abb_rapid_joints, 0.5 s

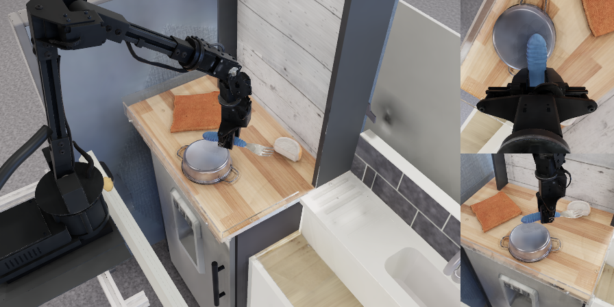R joints -2 10 28 0 51 50, 287 -15 66, -2 0 -100, 78 62 -2, 22. Camera -42 -545 700, 36 58 -73, 84 -54 -1
MoveAbsJ [-2.3,9.8,28.1,0.0,51.2,49.6], vmax, fine, tool0;
g_MoveTo 21.7;

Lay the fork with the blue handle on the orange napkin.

MoveAbsJ [7.9,11.8,26.2,2.7,50.0,13.6], vmax, fine, tool0;
g_MoveTo 0.0;
